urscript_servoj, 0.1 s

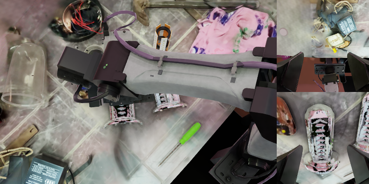R joints 27 103 73 -54 18 65, 308 -101 56, 23 -23 -95, -64 -77 4, 87. L joints 11 84 111 -88 6 10, 271 267 309, 49 -1 -87, -1 -100 1, 87. Camera 151 8 743, 19 -20 -96, -71 -71 0
servoj([0.4661, 1.8028, 1.2824, -0.9495, 0.3167, 1.1331]) # right
rq_move(0) # right
servoj([0.1867, 1.4702, 1.9346, -1.5313, 0.1065, 0.1680]) # left
rq_move(0) # left

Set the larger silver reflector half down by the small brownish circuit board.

servoj([0.4674, 1.8314, 1.2125, -0.8236, 0.3149, 1.1524]) # right
